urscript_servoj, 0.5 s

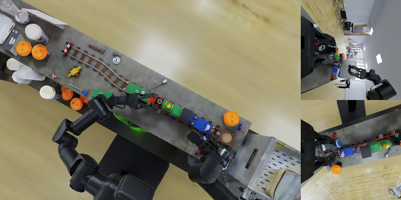R joints -119 -50 94 -126 -43 87 54, 450 -207 188, 26 -1 -96, 94 -20 26, 28. L joints -4 45 -6 -116 46 13 -36, 491 110 150, 51 -86 1, -86 -51 1, 27. Camera 389 102 1438, 6 4 -100, 52 -85 0
servoj([-2.0849, -0.8734, 1.6355, -2.2026, -0.7565, 1.5234, 0.9344]) # right
rq_move(178) # right
servoj([-0.0621, 0.7805, -0.1065, -2.0278, 0.8018, 0.2273, -0.6274]) # left
rq_move(181) # left

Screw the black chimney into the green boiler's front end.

rq_move(174) # right
servoj([-0.0621, 0.7797, -0.1067, -2.0277, 0.8026, 0.2252, -0.6275]) # left
rq_move(208) # left
